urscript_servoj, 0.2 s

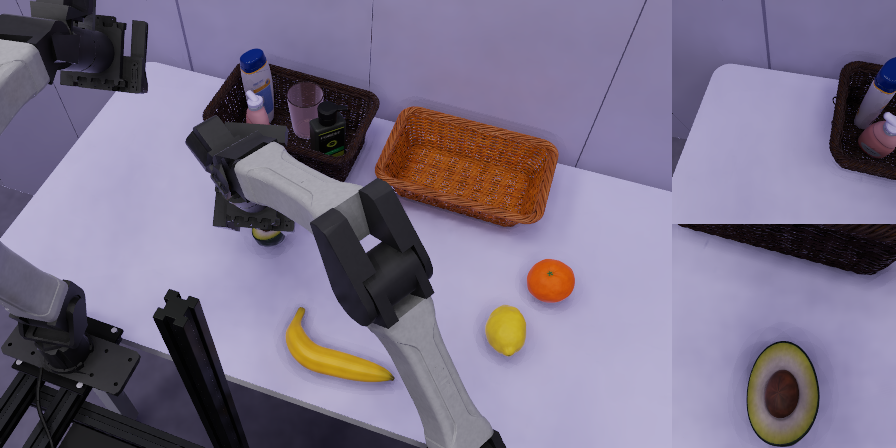R joints 60 131 109 -47 22 42, 280 114 93, 49 11 -87, 24 -97 2, 74. L joints 9 76 73 -41 -2 -2, 344 360 266, 71 15 -69, 20 -98 -1, 72. Camera -271 -223 982, 55 21 -81, 35 -94 -1
servoj([1.0483, 2.2857, 1.9050, -0.8182, 0.3843, 0.7274]) # right
rq_move(0) # right
servoj([0.1520, 1.3190, 1.2685, -0.7077, -0.0379, -0.0279]) # left
rq_move(6) # left

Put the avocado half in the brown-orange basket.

servoj([1.0386, 2.3038, 1.9245, -0.8004, 0.3893, 0.7320]) # right
servoj([0.1645, 1.3377, 1.2615, -0.7231, -0.0055, -0.0043]) # left
rq_move(0) # left
